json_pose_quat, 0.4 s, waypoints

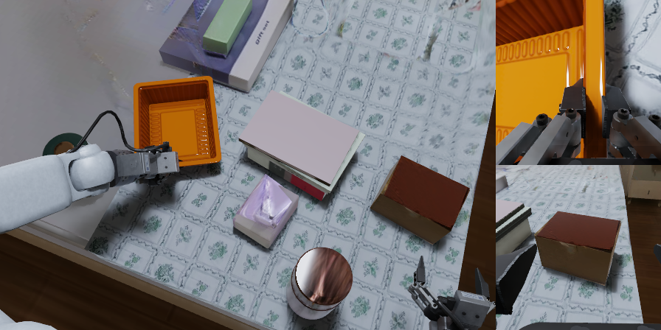R 423 -217 208, 95 14 -26, 15 -99 0, 98. L 492 395 36, 57 -29 -77, -79 -44 -42, 12. Camera 101 55 1010, 42 17 -89, 37 -93 0
{"right": {"position": [0.423, -0.217, 0.208], "rotation": [0.045, -0.792, -0.058, -0.606], "gripper": 0.098}, "left": {"position": [0.492, 0.395, 0.036], "rotation": [0.042, -0.779, 0.526, -0.338], "gripper": 0.012}}

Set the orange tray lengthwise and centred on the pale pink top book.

{"left": {"position": [0.493, 0.395, 0.082], "rotation": [0.044, -0.779, 0.526, -0.340], "gripper": 0.000}}
